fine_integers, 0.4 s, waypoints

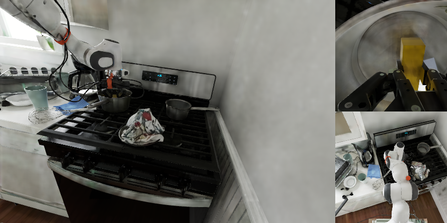R 692 16 68, 10 12 -99, -70 72 1, 27. Camera 132 -582 412, 83 36 -43, 45 -89 12
69169,1614,6751,-11270,27821,1033,2731

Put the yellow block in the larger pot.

69611,1473,6351,-11304,27612,897,0
